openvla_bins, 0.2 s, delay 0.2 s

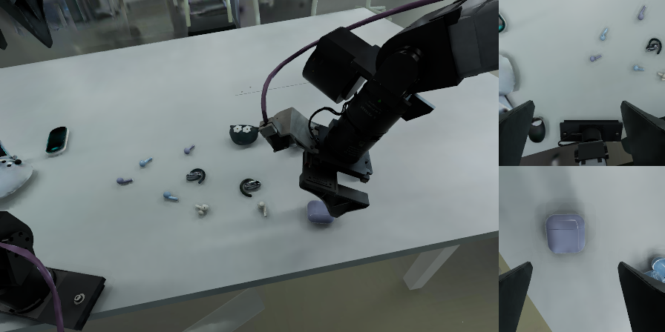R 140 39 455, -29 60 75, 15 -74 66, 87. L -355 -203 419, 19 32 93, 97 6 -22, 87. Camera 427, -10 -71 -70

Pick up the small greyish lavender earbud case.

127 136 134 124 130 125 255 128 128 128 128 128 128 255
